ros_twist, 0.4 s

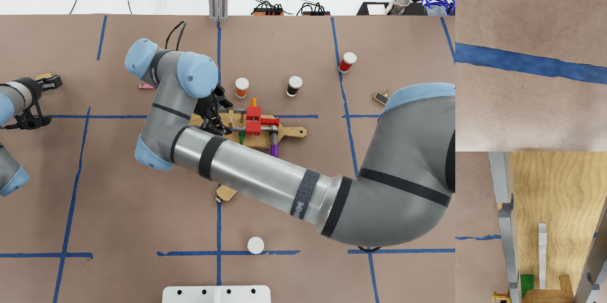R 543 -33 82, -3 -59 -81, 100 -6 0, 75. L 720 546 11, 72 14 -68, -19 98 0, 75. Camera 173 -11 813, 35 -2 -94, -2 -100 2

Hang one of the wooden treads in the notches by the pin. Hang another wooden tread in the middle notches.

right_twist: {linear: {x: 0.000, y: 0.000, z: 0.000}, angular: {x: 0.00, y: 0.00, z: 0.00}}
right_gripper: {position: 0.088}
left_twist: {linear: {x: 0.000, y: 0.000, z: 0.000}, angular: {x: 0.00, y: 0.00, z: 0.00}}
left_gripper: {position: 0.035}
